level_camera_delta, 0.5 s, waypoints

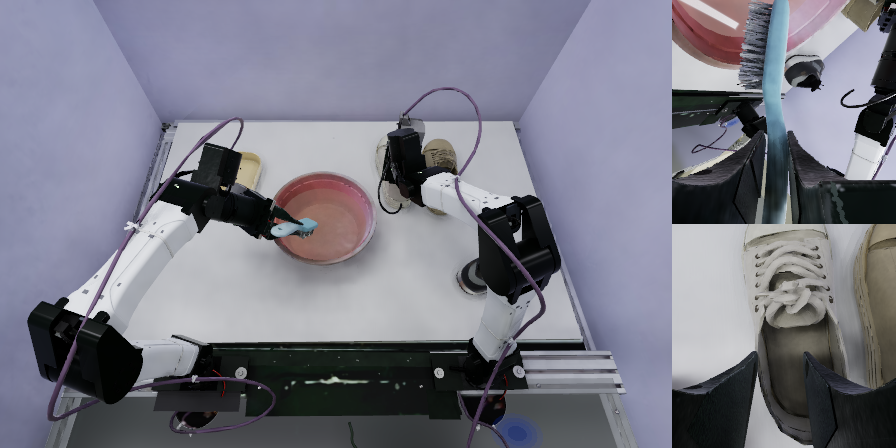R 162 747 608, 4 56 83, 99 6 -9, 34. L -86 636 365, 63 73 25, 39 -58 71, 16. Camera 849, 0 86 50, 100 0 0

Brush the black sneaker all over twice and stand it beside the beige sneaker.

R584460375490562527501 L500500500500500500484
